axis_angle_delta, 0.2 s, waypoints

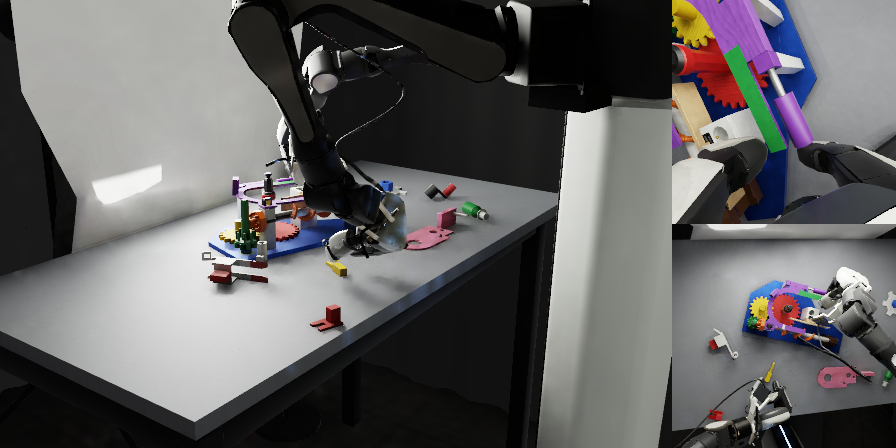R 556 -44 89, -20 32 -93, 75 -56 -35, 22, tips -13 -96 79, -12 -48 84, -23 -74 14, -41 -74 7, -58 -73 -5. L 287 117 40, 66 -3 -75, -23 -96 -16, 27, tips 13 -98 78, 13 -46 78, 18 -72 14, 35 -73 4, 53 -71 -3. Camera -527 1046 492, 64 -71 -31, -74 -67 0

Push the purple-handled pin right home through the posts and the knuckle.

right position: -0.6 -0.1 0.0; rotation: -0.77 0.20 -0.61 0.8; gripper: 2.8; thumb: 0.0 0.1 0.0; index: 0.0 -0.1 0.0
left position: 0.0 0.0 0.0; gripper: 3.3; thumb: 0.0 0.1 0.0; index: 0.0 -0.2 -0.1; ring: 0.0 0.0 0.0
